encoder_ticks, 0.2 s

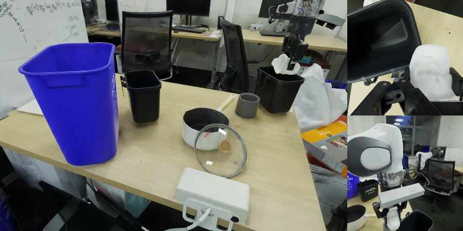R joints -39 19 12 -108 -5 127 -71, 552 -302 234, 1 -2 -100, -70 71 -2, 56. Camera 259 506 465, 64 -55 -53, -64 -77 2
1602,2260,2181,821,1986,3493,1245,56

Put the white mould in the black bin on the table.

1586,2349,2183,960,1982,3428,1142,16
